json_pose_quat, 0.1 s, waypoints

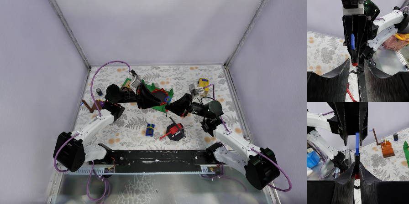R 185 -47 321, 22 95 21, 92 -12 -37, 9. L 194 3 353, -5 -99 14, -94 9 34, 25. Camera -170 14 965, 51 2 -86, 0 -100 -2
{"right": {"position": [0.185, -0.047, 0.321], "rotation": [0.595, -0.556, -0.289, -0.503], "gripper": 0.009}, "left": {"position": [0.194, 0.003, 0.353], "rotation": [0.627, 0.530, -0.390, 0.418], "gripper": 0.025}}

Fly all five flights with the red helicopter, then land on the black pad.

{"right": {"position": [0.181, -0.069, 0.324], "rotation": [0.598, -0.552, -0.288, -0.506], "gripper": 0.000}, "left": {"position": [0.183, 0.003, 0.299], "rotation": [0.559, 0.592, -0.395, 0.426], "gripper": 0.043}}
